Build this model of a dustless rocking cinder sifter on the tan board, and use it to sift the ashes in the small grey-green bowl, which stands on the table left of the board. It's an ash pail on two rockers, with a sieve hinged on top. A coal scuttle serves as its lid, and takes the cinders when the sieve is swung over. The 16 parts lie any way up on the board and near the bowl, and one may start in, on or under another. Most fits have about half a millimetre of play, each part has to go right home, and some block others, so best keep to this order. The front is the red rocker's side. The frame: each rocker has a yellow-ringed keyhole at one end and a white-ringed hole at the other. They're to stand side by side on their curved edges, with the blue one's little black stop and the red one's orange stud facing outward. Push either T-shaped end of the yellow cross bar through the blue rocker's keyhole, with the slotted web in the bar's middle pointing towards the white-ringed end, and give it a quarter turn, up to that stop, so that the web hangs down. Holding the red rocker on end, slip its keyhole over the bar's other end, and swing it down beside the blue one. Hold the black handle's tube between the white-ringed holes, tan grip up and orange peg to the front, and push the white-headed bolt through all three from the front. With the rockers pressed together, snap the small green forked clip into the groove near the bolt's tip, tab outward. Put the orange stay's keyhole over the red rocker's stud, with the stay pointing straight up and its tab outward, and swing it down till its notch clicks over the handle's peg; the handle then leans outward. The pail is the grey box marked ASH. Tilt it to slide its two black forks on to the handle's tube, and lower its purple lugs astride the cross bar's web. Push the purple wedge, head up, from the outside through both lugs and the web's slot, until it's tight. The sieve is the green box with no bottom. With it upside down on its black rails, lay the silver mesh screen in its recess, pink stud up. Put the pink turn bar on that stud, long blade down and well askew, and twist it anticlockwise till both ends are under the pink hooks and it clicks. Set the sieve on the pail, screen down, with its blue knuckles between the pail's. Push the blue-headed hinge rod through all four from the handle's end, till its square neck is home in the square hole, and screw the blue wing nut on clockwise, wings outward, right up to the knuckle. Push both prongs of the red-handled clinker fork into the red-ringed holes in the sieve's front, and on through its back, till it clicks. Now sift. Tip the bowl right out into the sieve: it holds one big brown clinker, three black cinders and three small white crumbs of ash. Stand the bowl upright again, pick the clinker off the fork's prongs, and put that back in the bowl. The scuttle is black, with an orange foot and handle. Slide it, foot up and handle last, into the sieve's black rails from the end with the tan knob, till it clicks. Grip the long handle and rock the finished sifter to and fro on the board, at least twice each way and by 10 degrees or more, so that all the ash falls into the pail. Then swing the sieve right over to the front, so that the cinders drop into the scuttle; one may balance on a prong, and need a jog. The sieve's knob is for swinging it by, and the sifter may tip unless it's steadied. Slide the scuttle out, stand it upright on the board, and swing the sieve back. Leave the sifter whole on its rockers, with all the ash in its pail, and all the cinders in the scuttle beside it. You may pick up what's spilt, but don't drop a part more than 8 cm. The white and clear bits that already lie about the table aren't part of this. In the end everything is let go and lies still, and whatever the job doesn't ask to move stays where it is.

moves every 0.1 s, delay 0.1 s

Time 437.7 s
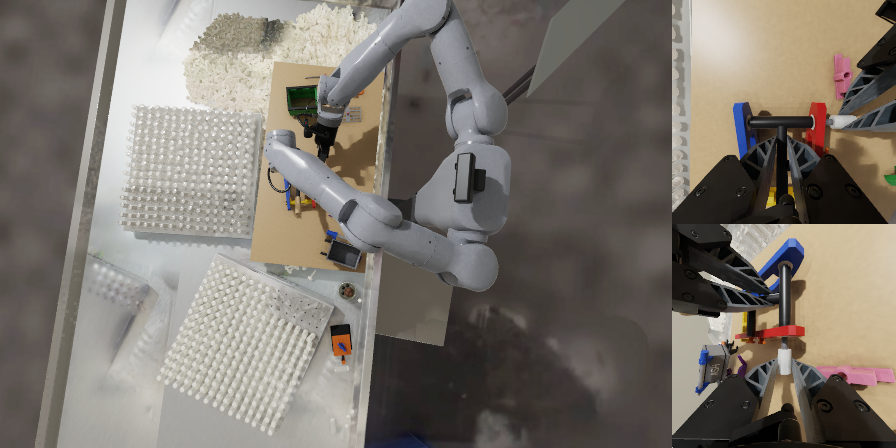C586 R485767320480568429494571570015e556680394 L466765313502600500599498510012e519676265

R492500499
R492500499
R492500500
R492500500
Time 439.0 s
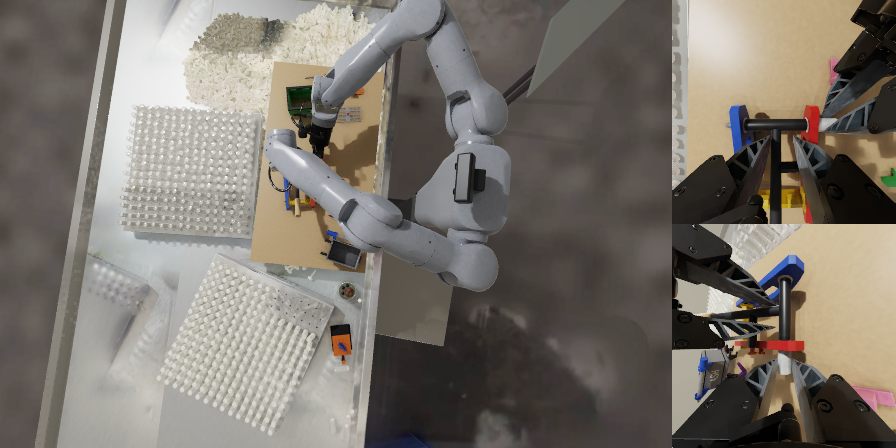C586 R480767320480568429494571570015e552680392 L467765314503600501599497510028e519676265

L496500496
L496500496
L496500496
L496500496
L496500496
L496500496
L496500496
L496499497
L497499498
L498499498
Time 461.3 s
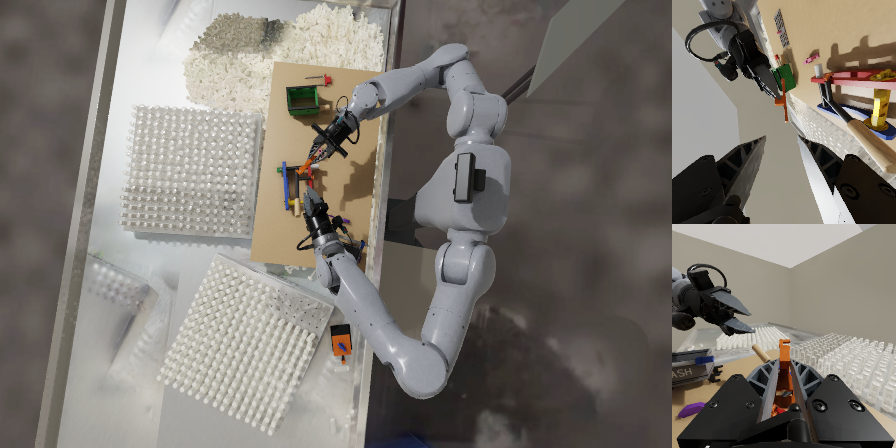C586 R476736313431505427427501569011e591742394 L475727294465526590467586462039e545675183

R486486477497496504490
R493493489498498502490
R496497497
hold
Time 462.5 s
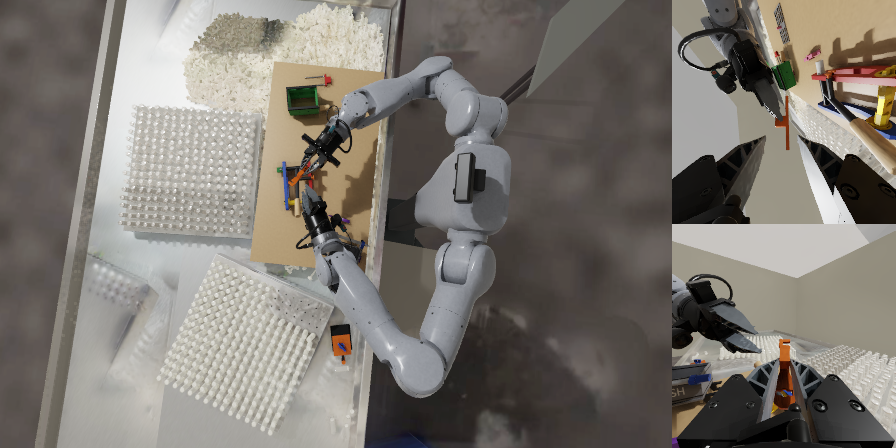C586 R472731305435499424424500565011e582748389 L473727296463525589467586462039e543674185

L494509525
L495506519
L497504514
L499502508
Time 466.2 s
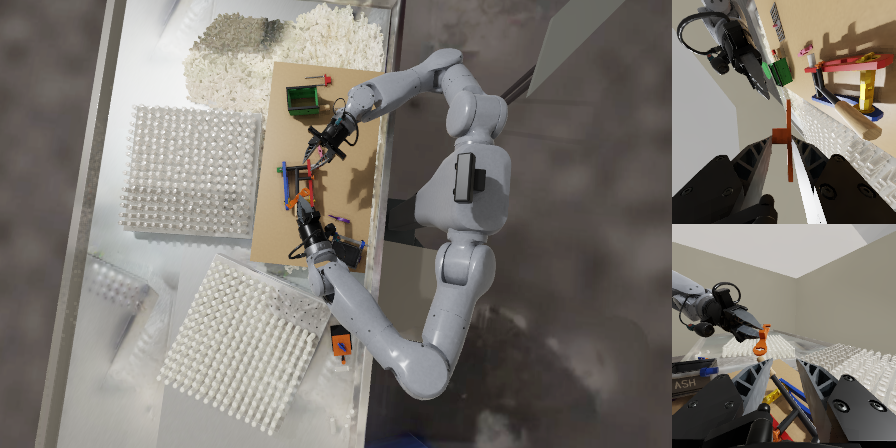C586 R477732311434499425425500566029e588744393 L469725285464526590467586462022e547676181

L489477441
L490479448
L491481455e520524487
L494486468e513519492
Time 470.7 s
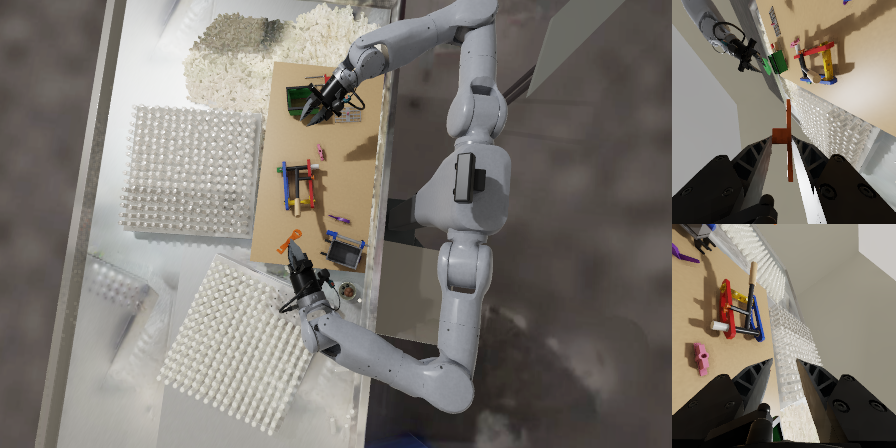C586 R474736348427539443443421520029e594705407 L465715256462525589467586462022e563688171

R494479516553478514500e481420490
R492477509562470515500e471396482
R489478502570464515500e460371470
R486479494576458514500e451348457
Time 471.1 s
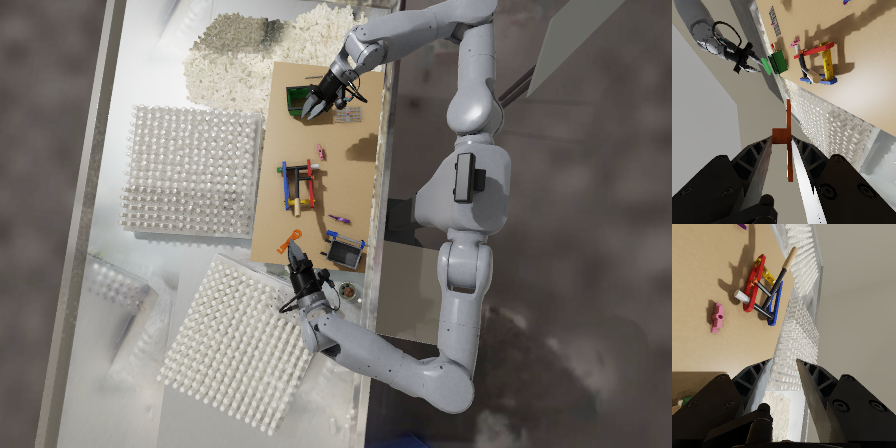C586 R475736350434554448450417477029e589703407 L465715256462525589467586462022e563688171

R484481487580453513500e444328441
R480481478578452512500e443311425
R479481464560457509500e457300409
R487495451542463503500e479297399
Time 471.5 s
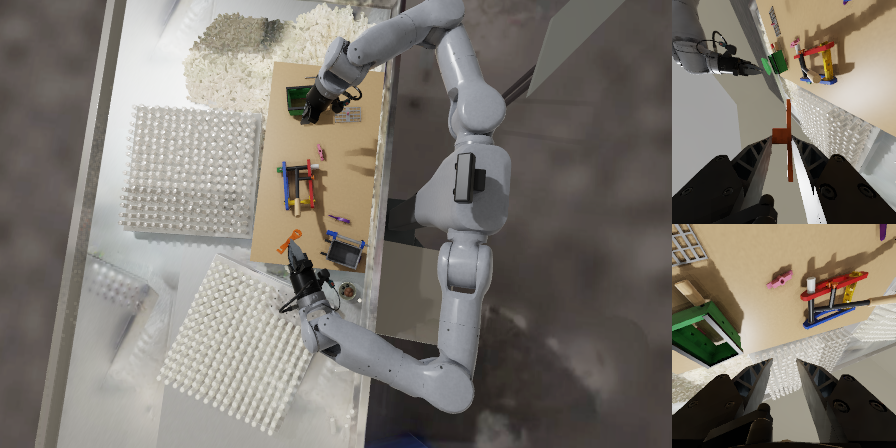C586 R472734347449584481493474404029e566701402 L465715256462525589467586462022e563688171

R492507450536467500500e495293391
R494510446533468500500e505288383
R497513443531468499500e514285378
R501514444530469498500e521283373
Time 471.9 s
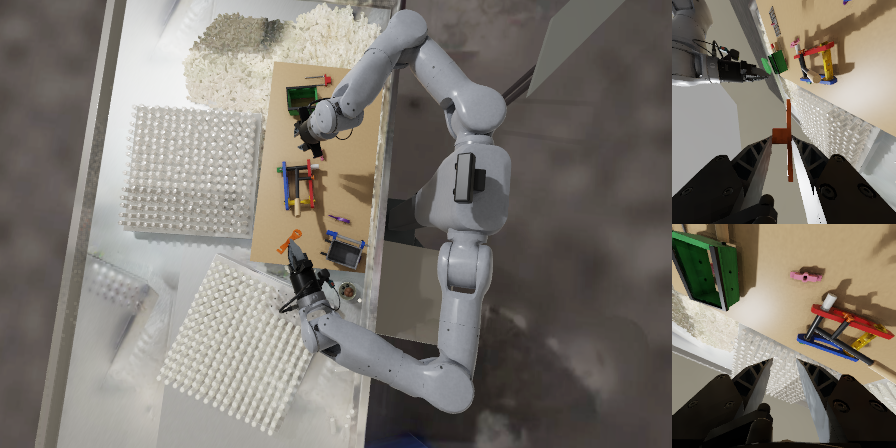C586 R468736329448585503535525410029e543702389 L465715256462525589467586462022e563688171

R504513445531468493500e524283367
R505510447533468489500e527284361
R506507451534469486500e530285358
R507504455535470483500e535287358
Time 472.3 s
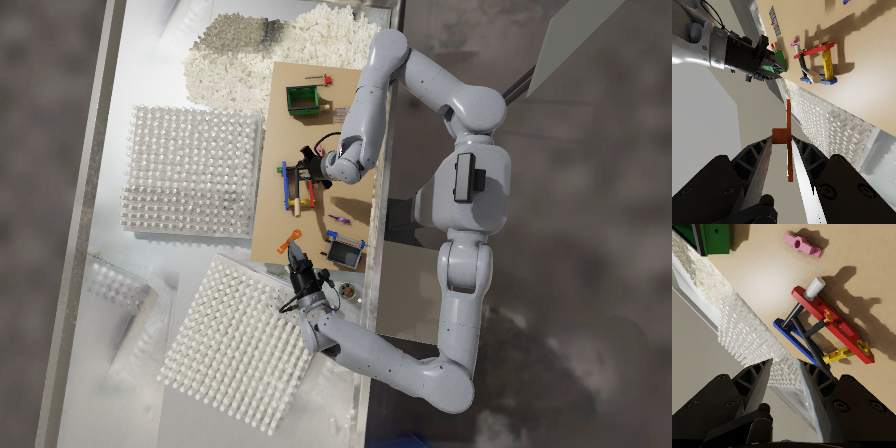C586 R469744308434575508551553432029e533703377 L465715256462525589467586462022e563688171

R507500462535473481500e539289359
R503499470538474482500e543290362
R499500480540475484500e546292366
R497500485541476485500e548292368
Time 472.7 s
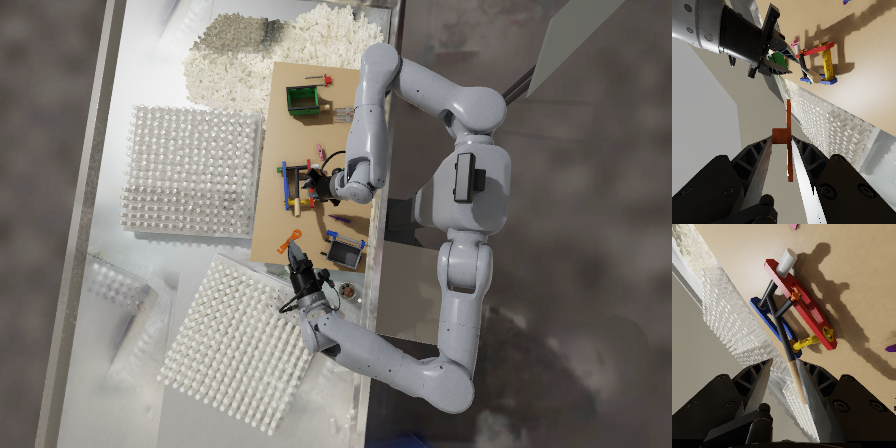C586 R474747294433574502559555441029e528703369 L465715256462525589467586462022e563688171

R495499493541477486500e550292373
R492499502542479486500e553292378
R492499503542479486500e553292379
R492499503542479487500e553292379
R492499503541479487500e553292379
R492498503541479487500e553292379
R492498503541479487500e553292380
R492498503541479487500e554292380
R492498504541479487500e554292380
R492498504541479487500e554292380
R492498504541479487500e554292380
R492498504541479487500e554292380
R492498504541479487500e554292380
R492498504541479487500e554292380
R501506507494503497500
R502511514488506493500
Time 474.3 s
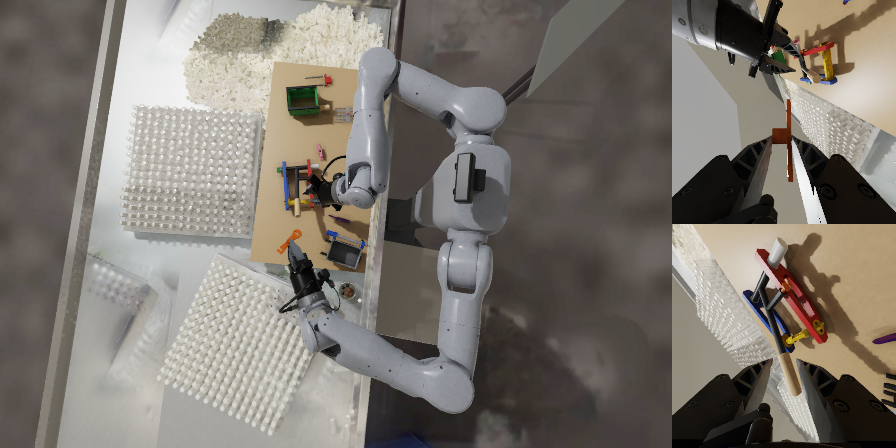C586 R475747291433575500561555443029e527703367 L465715256462525589467586462022e563688171

R503516526478509490500
R504517532470511488500e544544550
R505509541465510490500
R505498543462509494500
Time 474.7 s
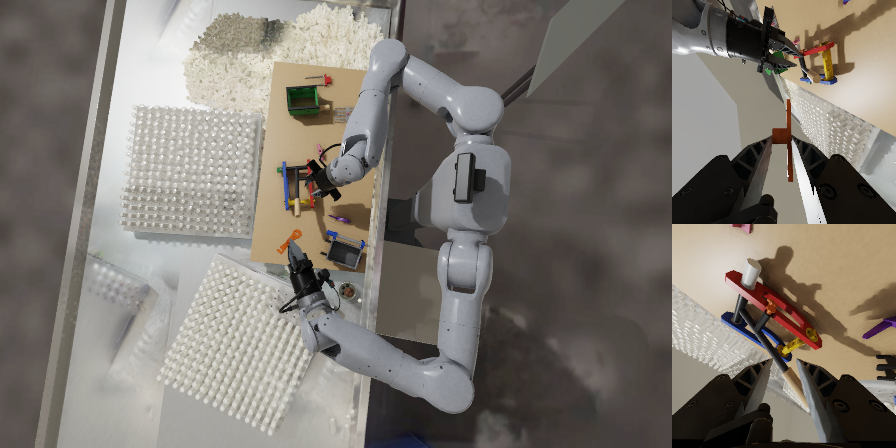C586 R476752298443579478560522423029e540715382 L465715256462525589467586462022e563688171

R513482549465502500500
R521471553469497506500e602469555
R531468549478493509500e598452543
R538469547486490511500e593444529
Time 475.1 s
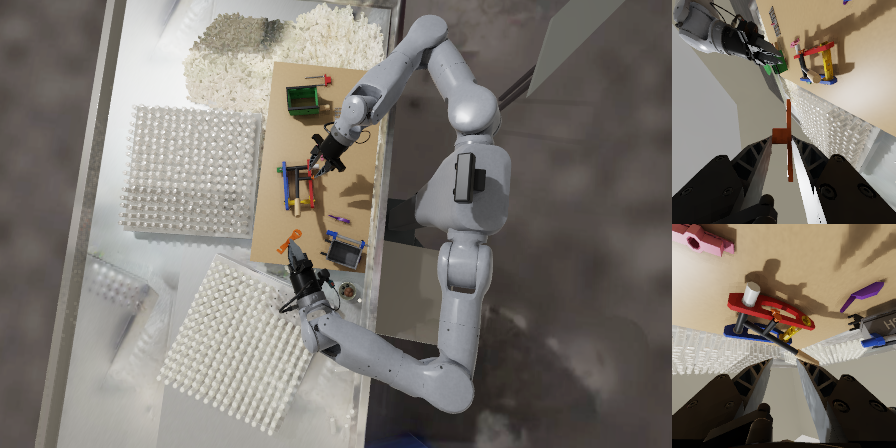C586 R481743311444560443561484423029e569717401 L465715256462525589467586462022e563688171

R534480537495491509500e569453514
R524493527500496505500
R511497511
R504500505
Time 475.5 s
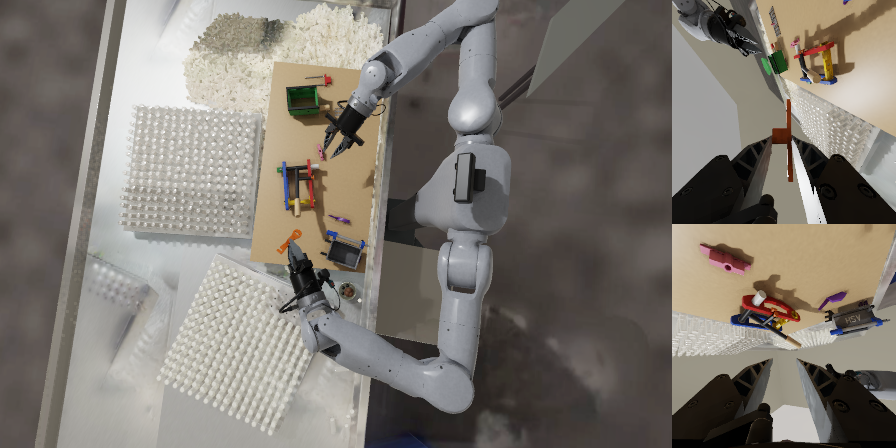C586 R492736322445548431571484432029e593702408 L465715256462525589467586462022e563688171

hold
hold
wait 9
R502492508501500498500
R505484515502501496500
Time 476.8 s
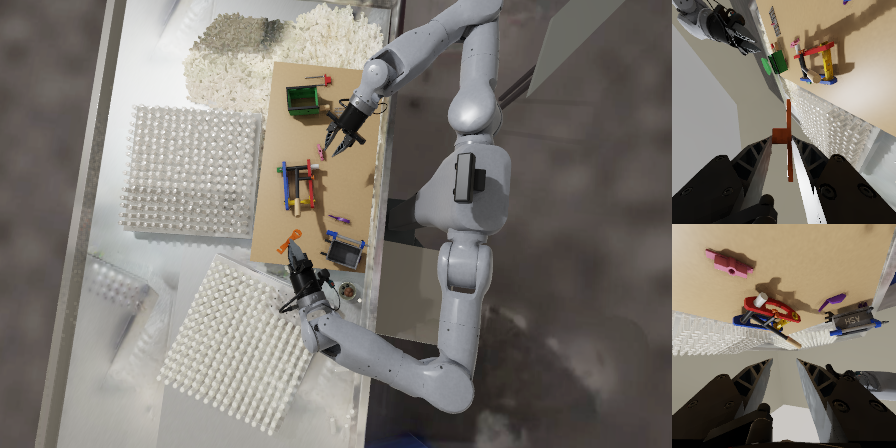C586 R494736322446549432571484432029e595700407 L465715256462525589467586462022e563688171

R506470527503504495500
R509462534504505493500
R510455542505506493500
R510452544505506493500
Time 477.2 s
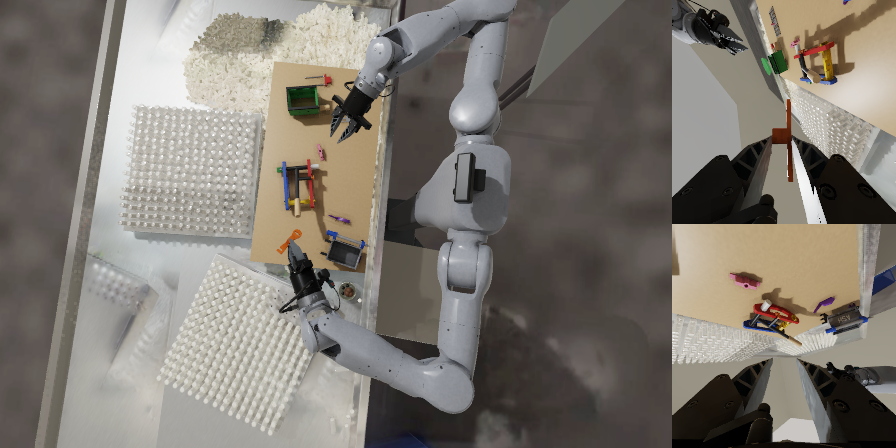C586 R498725332449558436567479428029e601695407 L465715256462525589467586462022e563688171

R510450543507506492500
R510449541509505492500
R499482511519501494500e496428483
R485510482528497498500e478413474
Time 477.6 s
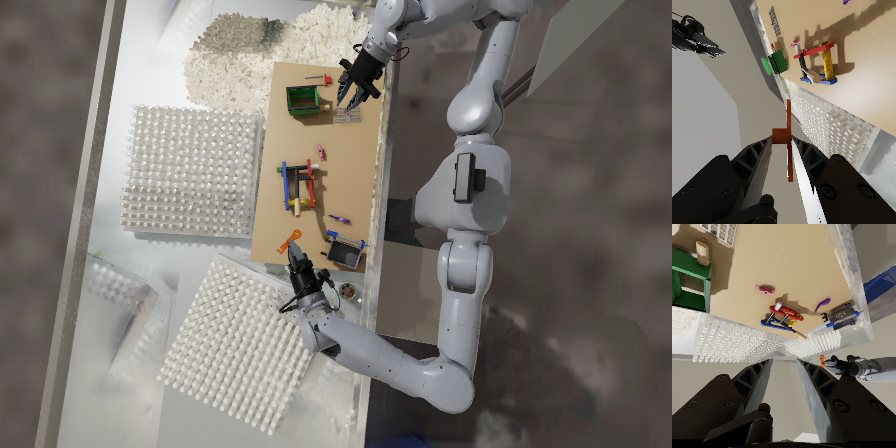C586 R502708347450567445560481423029e605685404 L465715256462525589467586462022e563688171

R481528460529492500500e466413466
R481537453527490500500e460418459
R489535464519492499500
R494524480512496499500
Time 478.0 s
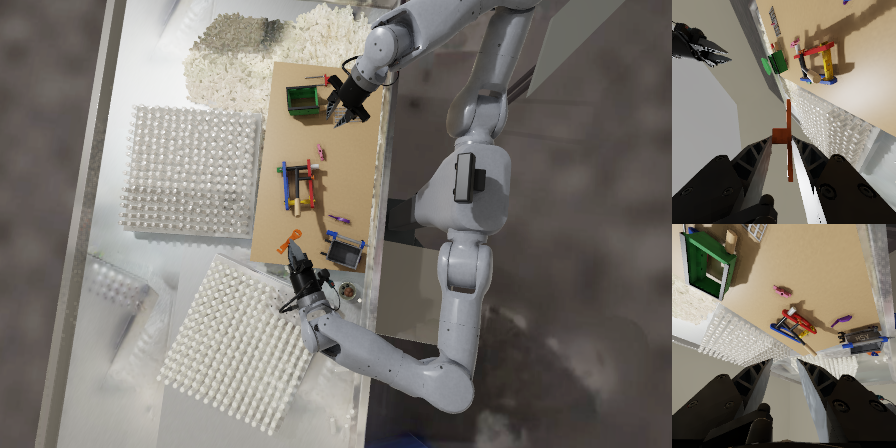C586 R495714335451579464565507425029e597659394 L465715256462525589467586462022e563688171

R497509491506498500500e491482485
R500503497e498490491
hold
hold
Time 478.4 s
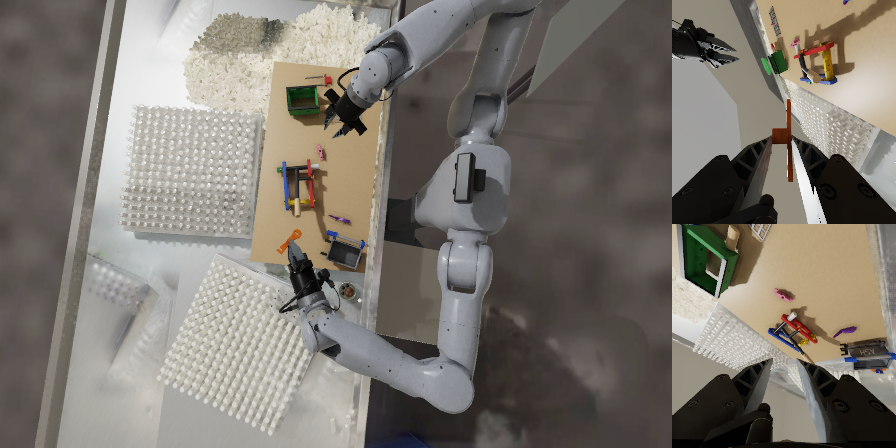C586 R494719332452582470568513427029e592651387 L465715256462525589467586462022e563688171

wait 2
R496505491504499501500
R492512483508497502500
R487523471515494502500
R483529463520492503500
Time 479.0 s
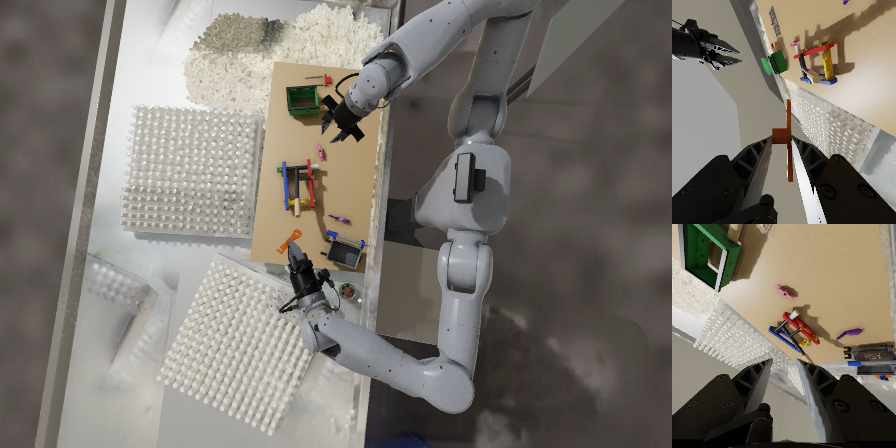C586 R491721327450583475569520430029e586647382 L465715256462525589467586462022e563688171

R480534456524491503500
R479537454525491503500
R478538452525490503500
R479538451525490503500
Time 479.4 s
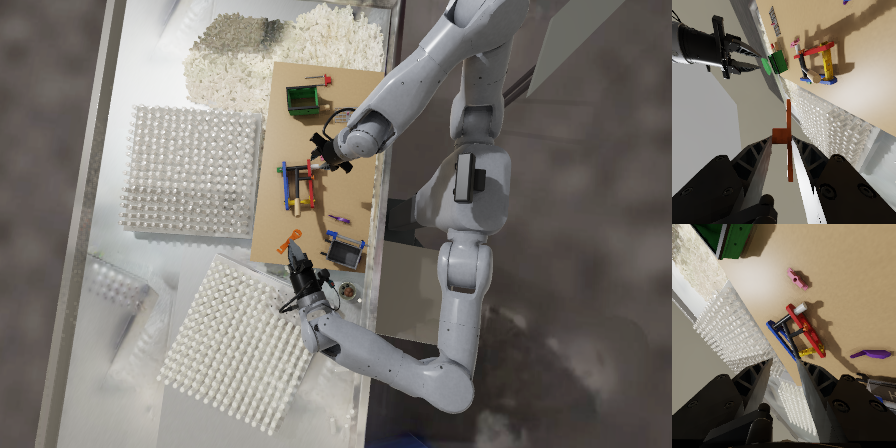C586 R482732311446584496573544448029e567638357 L465715256462525589467586462022e563688171

R481533456522491503500e463510420
R484530461519491503500
R488521472514494503500
R492516478510496501500
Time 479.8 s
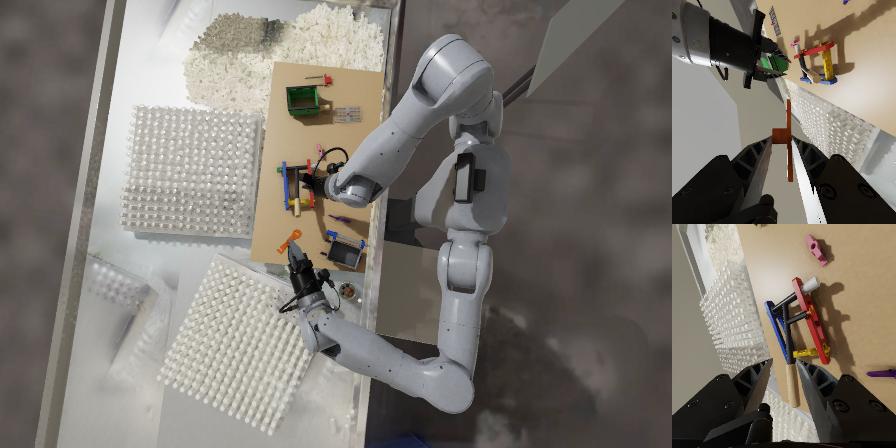C586 R474743297442581512575558469029e554640331 L465715256462525589467586462022e563688171

R496507489505498500500
R499503495
hold
hold
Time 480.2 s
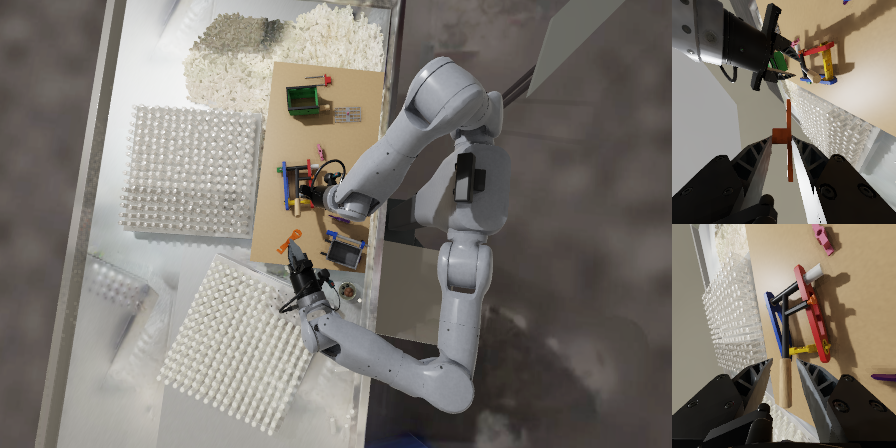C586 R473747292441579517576561477029e550644323 L465715256462525589467586462022e563688171

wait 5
R494508502500500502500
R488517505499499504500
R487523507
R488523508e478517507
R490516504e480515510
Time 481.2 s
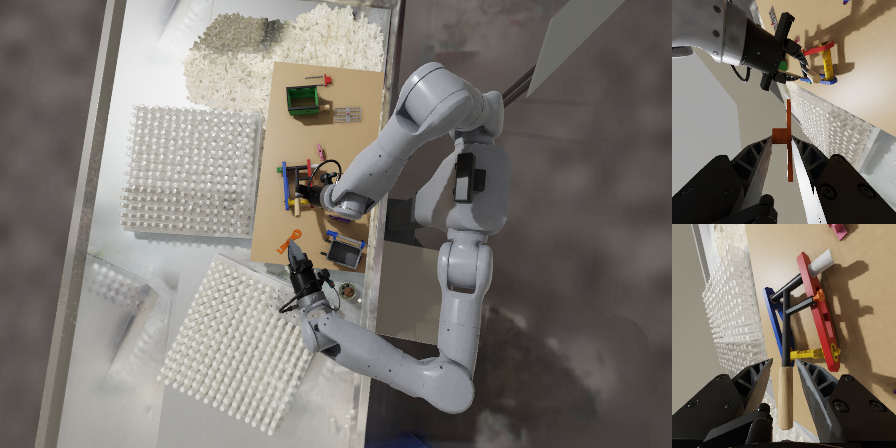C586 R468753293438577515573564477029e546647322 L465715256462525589467586462022e563688171

R494513503
R496506501
R498502501
hold
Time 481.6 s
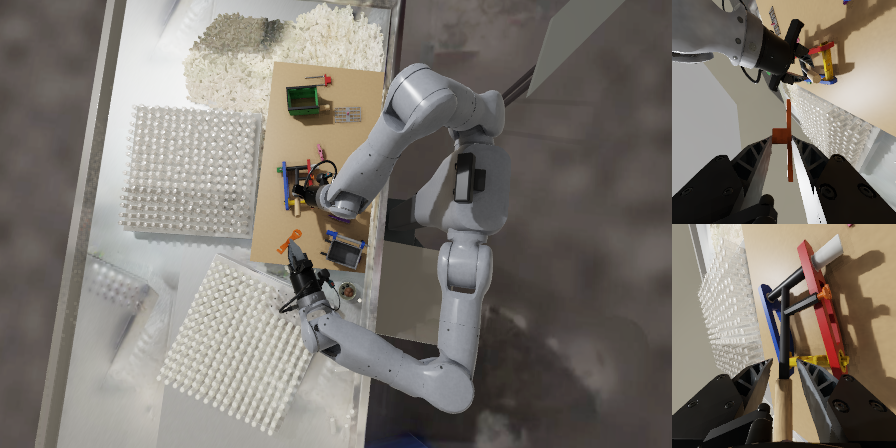C586 R466757294438577515574564477029e541651324 L465715256462525589467586462022e563688171

hold
hold
R500500501500500500471
R500500501500500500471
R500500501500500500484
